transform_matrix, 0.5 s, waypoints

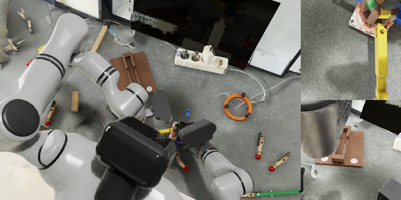R 294 -19 106, 42 56 -71, 80 -60 1, 26. L 198 104 66, 0 1 -100, -78 -62 -1, 12. Camera 2 -65 1013, 32 19 -93, 51 -86 0
right matrix: 0.417 0.804 0.425 0.294 0.572 -0.595 0.565 -0.019 0.707 0.007 -0.707 0.106; gripper: 0.026
left matrix: 0.623 -0.782 0.001 0.198 -0.782 -0.623 0.008 0.104 -0.006 -0.006 -1.000 0.066; gripper: 0.012

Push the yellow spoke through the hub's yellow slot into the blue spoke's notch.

right matrix: 0.420 0.801 0.426 0.294 0.571 -0.599 0.562 -0.019 0.705 0.007 -0.709 0.106; gripper: 0.000
left matrix: 0.628 -0.778 -0.002 0.207 -0.778 -0.628 0.005 0.093 -0.005 -0.001 -1.000 0.067; gripper: 0.000
